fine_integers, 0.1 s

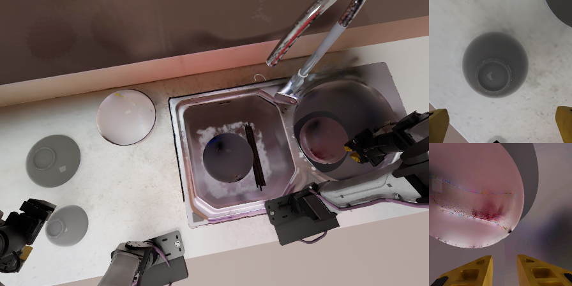R 100 -480 -33, 7 8 -99, -94 -33 -9, 19. L 143 433 137, 10 12 -99, 77 -64 0, 86. Camera 98 3 699, 22 -7 -97, -29 -96 0
10025,-48035,-3324,-24787,17518,-72,1914,14349,43281,13652,-27750,-12982,-2146,8636

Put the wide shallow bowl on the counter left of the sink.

10026,-49438,-2730,-25155,17584,-451,1958,14356,43288,13675,-27769,-12956,-2161,8538
